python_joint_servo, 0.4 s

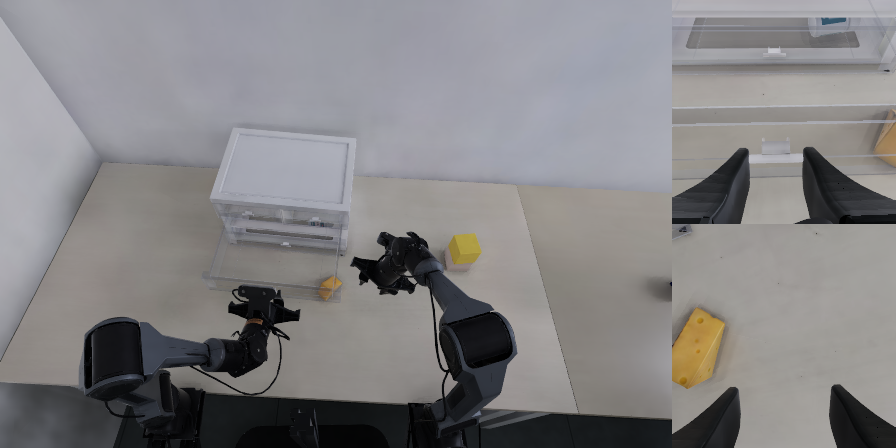R joints 11 97 -61 16 51 26, 299 -147 99, 6 24 -97, -30 -92 -25, 50. L joints -72 91 -28 -90 -48 41, 253 105 109, 82 -4 -58, -6 -100 -1, 29. Camera -105 -49 1016, 53 0 -84, 5 -100 3
right.servo_j([0.195, 1.699, -1.058, 0.288, 0.887, 0.458])
right.gripper.move(0.050)
left.servo_j([-1.252, 1.596, -0.489, -1.575, -0.840, 0.708])
left.gripper.move(0.029)

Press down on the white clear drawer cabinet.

right.servo_j([0.209, 1.690, -1.131, 0.273, 0.898, 0.423])
left.gripper.move(0.018)
